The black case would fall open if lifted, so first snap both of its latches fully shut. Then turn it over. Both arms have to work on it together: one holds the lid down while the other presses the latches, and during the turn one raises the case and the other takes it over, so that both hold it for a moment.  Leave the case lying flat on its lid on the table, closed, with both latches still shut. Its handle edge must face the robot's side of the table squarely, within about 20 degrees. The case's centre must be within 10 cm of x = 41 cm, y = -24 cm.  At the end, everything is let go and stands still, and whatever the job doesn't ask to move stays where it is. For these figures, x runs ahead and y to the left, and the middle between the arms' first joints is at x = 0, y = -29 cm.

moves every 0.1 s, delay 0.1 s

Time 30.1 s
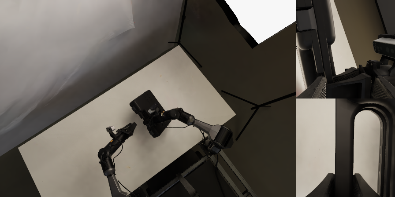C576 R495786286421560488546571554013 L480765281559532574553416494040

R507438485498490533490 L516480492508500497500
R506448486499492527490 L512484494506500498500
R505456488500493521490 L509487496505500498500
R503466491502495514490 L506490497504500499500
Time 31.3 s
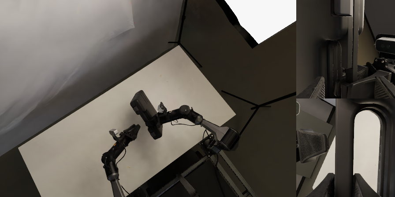C576 R497767281406527478511583554013 L485759278560523577550415487041

R499498499 L502497499
R499499500 L502498499
hold
hold
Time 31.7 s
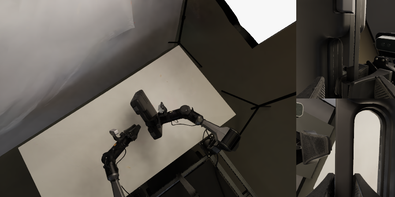C576 R497767281406527478511583554013 L486758278560523576550415486041

hold
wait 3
L504501507
L508502513
L515505524
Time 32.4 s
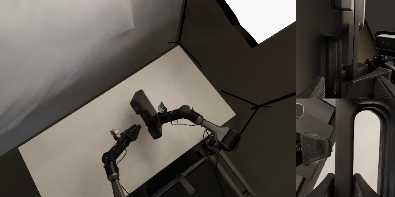C576 R497767282406527478511583554013 L488757278562522576550415484041

L517511533
L515514534498497500500
L513514530498497500500
L509513524498497500495
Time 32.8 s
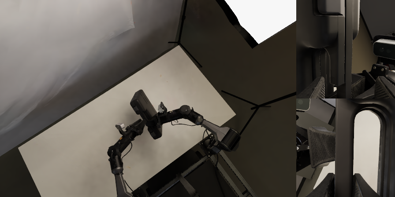C576 R497767282406527478511583554013 L494759286562522575550415483041

L506511521498498500495
L502509514498498500493
L499508509499498500495
L496507504498498500465
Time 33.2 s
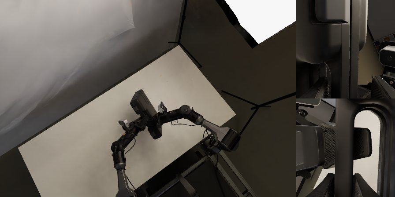C576 R497766282406526478511583554013 L497760291561522576551415484033

L495505501499498500467
R500503500 L497504500499499500477
R500502500 L497504500499499500477
R500502500 L497504500499499500477
R500502500 L497504500
R500502500 L497504500
R500502500 L497504500
L497504500
L498503500
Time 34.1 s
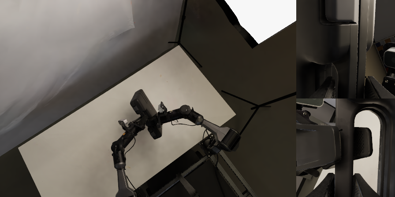C576 R497766282406526478511583554013 L497761291561523576550415485024

L499503500
L499502500
L499502500
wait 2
R500500500500500500514
R500500500500500500511
R500500500500500500508
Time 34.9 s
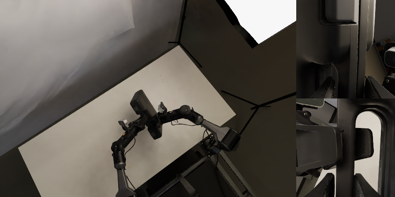C576 R496766282406526478510583555024 L496763291560524576551415487024

L500495501
L500495501
L500496501
R509498502 L500496501
R518496505 L500496501
R538491510499501500500 L500496501
R555489512499502500500 L500497501
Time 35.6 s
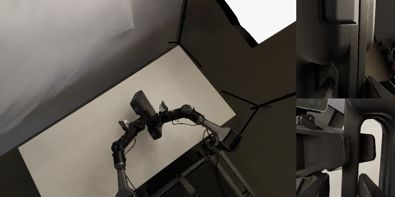C576 R501764284405526480511583555024 L497763291560524576551415486024

R565488515499510499500 L499498500501501503490
R568493518498517498500 L499497498501502506490
R554501517497518496500 L501494494501505513490
R540506514496515496500 L502493492502507519490
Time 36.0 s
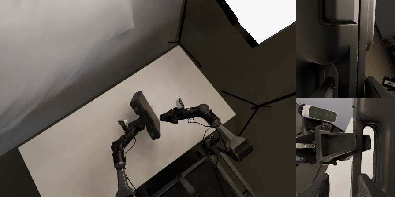C576 R522756290403522495516582555024 L496766291560530575557419487024

R522509508496508496500 L502494489502509525490
R511512504496504496500 L502494487502510529490
R504513501496502496500 L503493485502510530490
R503514500496501497500 L505493485502510531490
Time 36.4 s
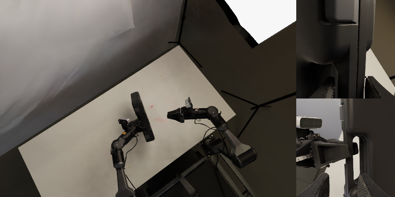C576 R527754291403522501520582554024 L494768289556546569575436481024

R502514500496501497500 L506496485502511531490
R502514501496501497500 L504498486503511532490
R502510502497501497500 L502504486503510532490
R501507502 L499508488504509532490
